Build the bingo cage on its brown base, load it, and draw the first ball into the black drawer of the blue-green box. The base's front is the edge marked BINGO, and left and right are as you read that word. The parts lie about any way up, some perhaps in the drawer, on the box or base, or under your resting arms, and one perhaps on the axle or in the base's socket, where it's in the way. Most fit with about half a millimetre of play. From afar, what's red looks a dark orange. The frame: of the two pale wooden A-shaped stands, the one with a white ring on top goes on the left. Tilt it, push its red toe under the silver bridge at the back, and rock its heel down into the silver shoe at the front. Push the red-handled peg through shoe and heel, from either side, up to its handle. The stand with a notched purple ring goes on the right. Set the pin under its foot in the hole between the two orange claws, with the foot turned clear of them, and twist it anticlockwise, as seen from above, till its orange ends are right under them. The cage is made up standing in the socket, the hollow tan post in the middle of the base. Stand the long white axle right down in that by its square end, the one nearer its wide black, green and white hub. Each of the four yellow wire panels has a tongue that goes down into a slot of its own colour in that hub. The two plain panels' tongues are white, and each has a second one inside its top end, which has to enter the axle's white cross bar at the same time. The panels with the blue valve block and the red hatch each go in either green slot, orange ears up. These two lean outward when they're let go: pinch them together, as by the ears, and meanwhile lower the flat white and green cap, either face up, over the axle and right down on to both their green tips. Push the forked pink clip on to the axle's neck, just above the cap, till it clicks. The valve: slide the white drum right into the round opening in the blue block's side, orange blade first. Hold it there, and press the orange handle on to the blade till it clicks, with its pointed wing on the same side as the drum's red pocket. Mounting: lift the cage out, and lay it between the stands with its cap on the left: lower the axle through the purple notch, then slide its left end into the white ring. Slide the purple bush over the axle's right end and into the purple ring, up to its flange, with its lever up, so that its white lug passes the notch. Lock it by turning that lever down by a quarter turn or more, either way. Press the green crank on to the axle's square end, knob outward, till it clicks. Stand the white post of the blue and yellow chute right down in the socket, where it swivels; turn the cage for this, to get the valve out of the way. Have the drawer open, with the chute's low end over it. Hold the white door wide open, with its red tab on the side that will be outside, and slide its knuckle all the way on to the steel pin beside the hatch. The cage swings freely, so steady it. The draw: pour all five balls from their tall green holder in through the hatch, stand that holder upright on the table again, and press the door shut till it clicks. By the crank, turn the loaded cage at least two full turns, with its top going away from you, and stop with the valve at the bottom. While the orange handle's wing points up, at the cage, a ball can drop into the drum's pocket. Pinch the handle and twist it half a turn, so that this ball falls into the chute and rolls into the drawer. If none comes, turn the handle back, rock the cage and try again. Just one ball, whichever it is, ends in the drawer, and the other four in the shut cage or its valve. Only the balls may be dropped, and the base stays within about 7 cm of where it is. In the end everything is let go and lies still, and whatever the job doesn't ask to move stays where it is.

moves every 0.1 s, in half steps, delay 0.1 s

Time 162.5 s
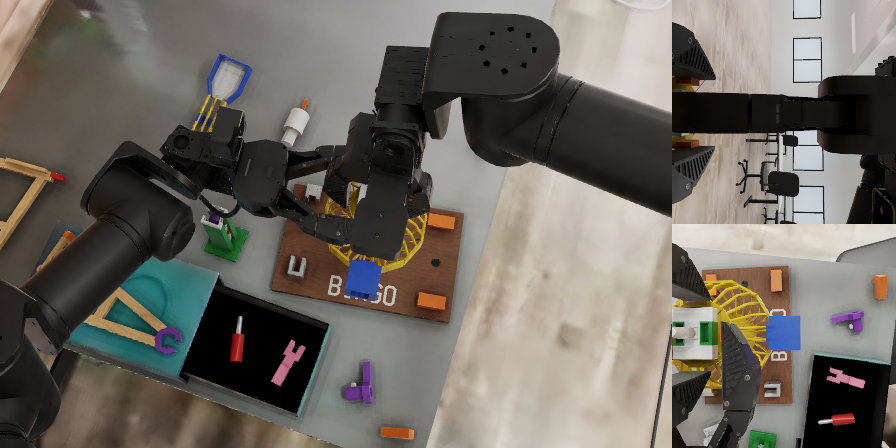C571 R513703329500600501402500520069e585622284 L517699328598501479479501402063e419679272

R501496502
hold
hold
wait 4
L500500500500500500522
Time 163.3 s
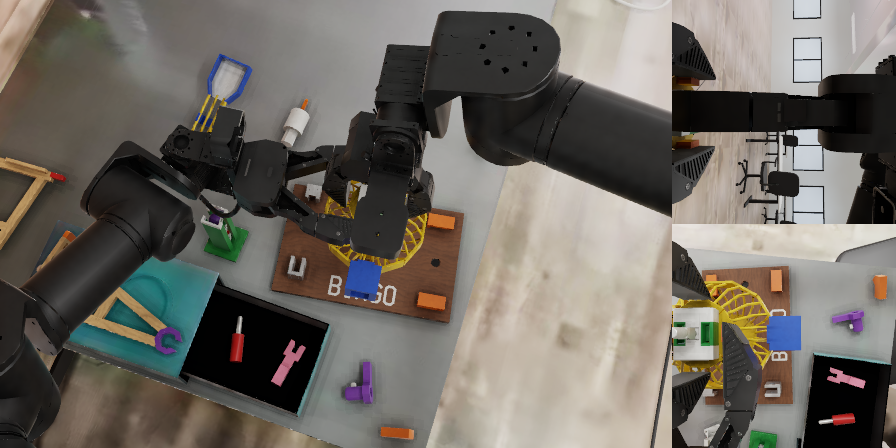C571 R513703329500600501402500521070e585622284 L517699328598501479479501402063e419679272

L500500500500500500522
L500500500500500500517
L500500500500500500507
hold
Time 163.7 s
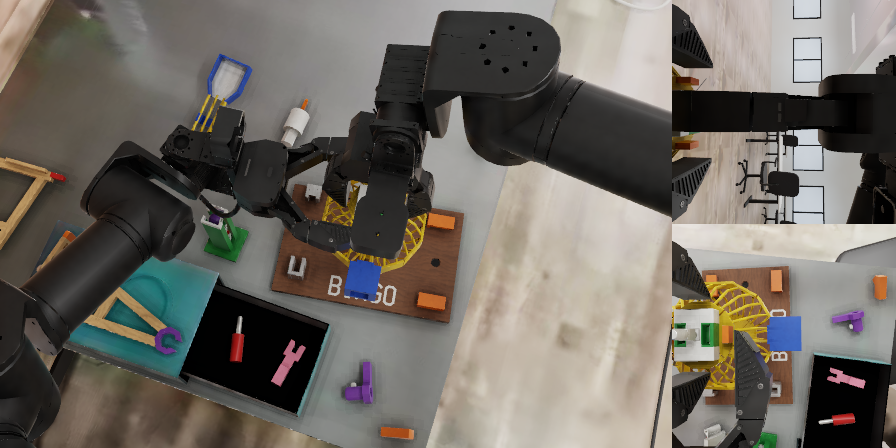C571 R513703329500600501402500521070e585622284 L517699328598501479479501402084e419679272

hold
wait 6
R499454502e500482494
R500366500e497452482
R496340501e498442479
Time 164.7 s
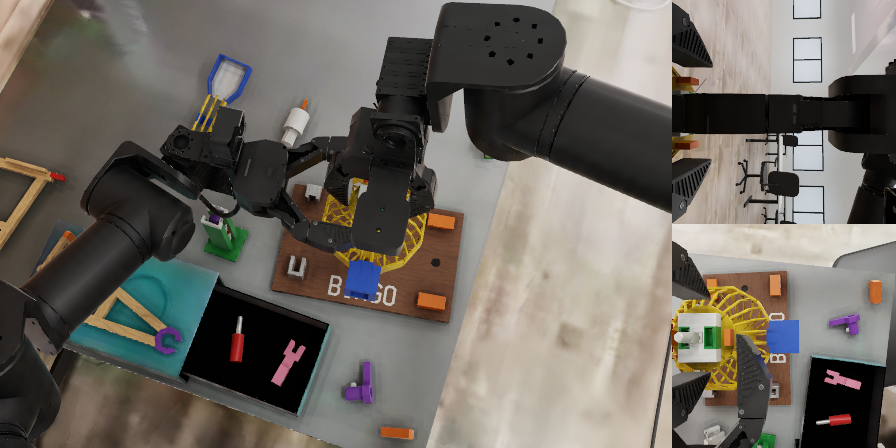C571 R513700329501600500402501521070e585621284 L517699328598500479479501402084e419679272

R493406504505500504500e497466487
R498478501
hold
hold
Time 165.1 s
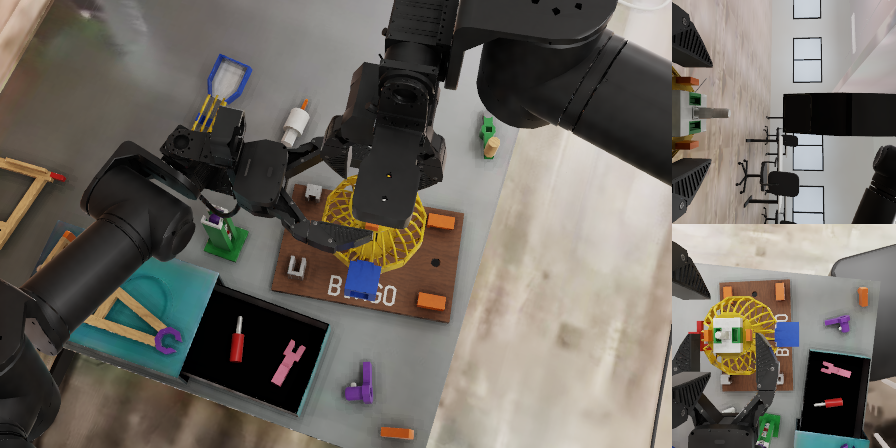C571 R513680329500600502402499520070e585614281 L517699328598500479479501402084e419679272

hold
R499506498498500501500e504504501
R495516488493502511500e516516502
R486528475483506522500e536532504
R481536464476512533500e555548505
R477538454470518542500e571562499
R479534449464522548500e583574492
